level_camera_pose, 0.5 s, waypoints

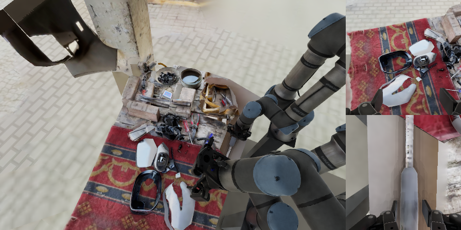R 381 1081 503, 0 100 -1, -89 0 46, 44. L 67 639 157, -44 87 21, 44 0 90, 88. Camera 1122, 0 85 52, 100 0 0
R595770376500600499411500546044 L517660289456587521544500590088

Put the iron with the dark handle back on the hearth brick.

R595775376500600500411500546044
